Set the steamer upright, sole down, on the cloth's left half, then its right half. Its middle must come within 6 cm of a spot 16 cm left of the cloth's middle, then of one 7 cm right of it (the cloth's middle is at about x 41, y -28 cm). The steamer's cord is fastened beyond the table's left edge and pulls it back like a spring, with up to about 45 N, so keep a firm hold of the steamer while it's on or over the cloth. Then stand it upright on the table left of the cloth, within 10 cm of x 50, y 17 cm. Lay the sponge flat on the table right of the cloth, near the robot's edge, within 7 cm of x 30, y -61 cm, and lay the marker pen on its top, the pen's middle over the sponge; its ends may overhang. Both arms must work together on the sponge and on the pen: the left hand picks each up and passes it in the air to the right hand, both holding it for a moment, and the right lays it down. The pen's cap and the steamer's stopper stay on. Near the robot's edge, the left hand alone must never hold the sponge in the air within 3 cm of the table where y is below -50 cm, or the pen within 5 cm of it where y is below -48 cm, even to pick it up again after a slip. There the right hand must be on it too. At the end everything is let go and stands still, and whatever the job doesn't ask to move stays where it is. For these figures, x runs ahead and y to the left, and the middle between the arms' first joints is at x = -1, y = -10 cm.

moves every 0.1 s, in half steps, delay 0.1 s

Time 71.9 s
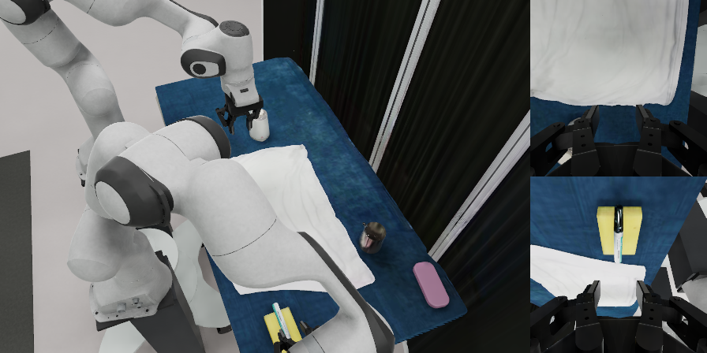C553 R517730316475571566406500465043e465614341 L483714459500600500407500464043e375599458

hold
hold
hold
hold
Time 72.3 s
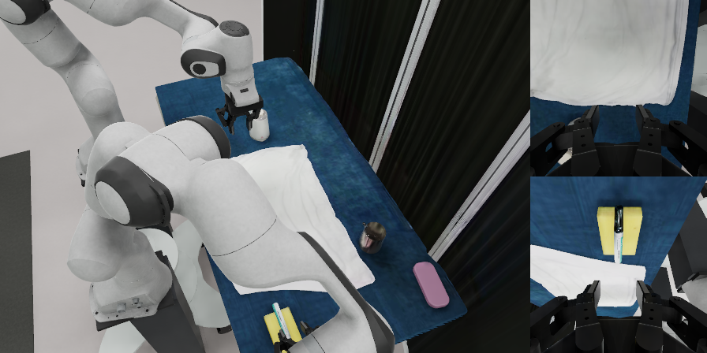C553 R517730316475571566406500465043e465614341 L483714459500600500407500464043e375599458

hold
hold
hold
hold
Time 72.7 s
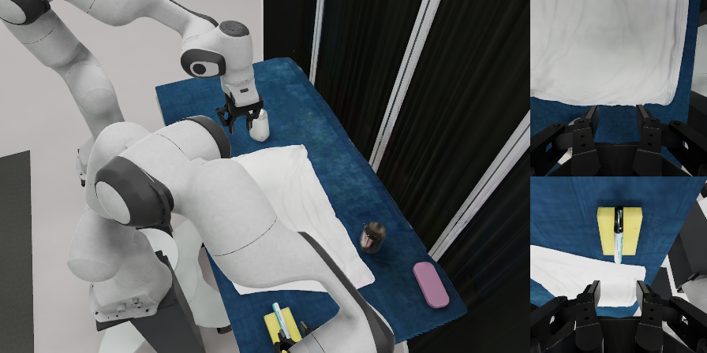C553 R517730316475571566406500465043e465614341 L483714459500600500407500464043e375599458

hold
hold
hold
hold
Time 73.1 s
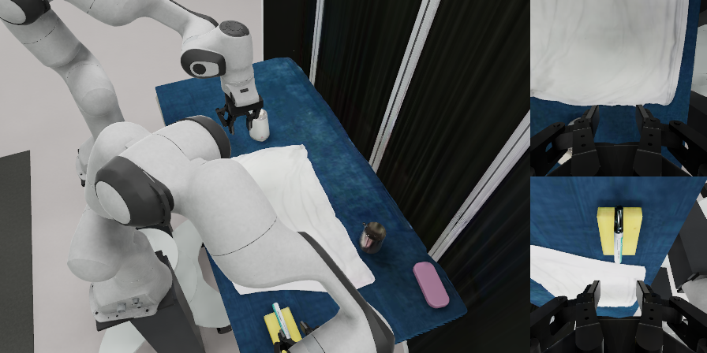C553 R517730316475571566406500465043e465614341 L483714459500600500407500464043e375599458

done
